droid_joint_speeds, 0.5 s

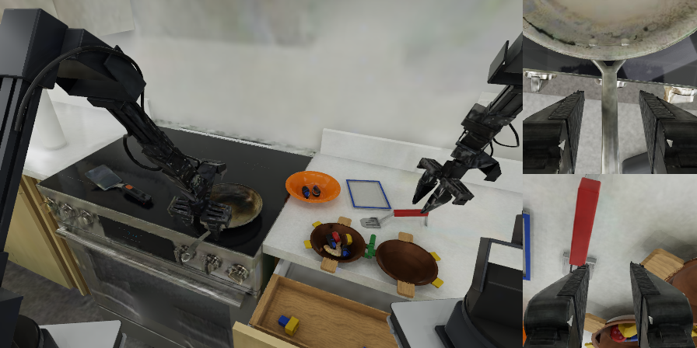R joints -28 38 5 21 52 40, 409 -443 92, 6 27 -96, -99 -11 -9, 30. L joints -27 37 21 13 15 -16, 395 107 42, 26 -10 -96, -36 -93 0, 42. Camera -186 16 596, 84 -6 -54, -8 -100 0

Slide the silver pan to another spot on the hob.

[-0.23, -0.08, 0.28, 0.25, 0.01, -1.07, 0.53, 0.00, 0.00, 0.00, -0.01, 0.00, 0.01, 0.35]
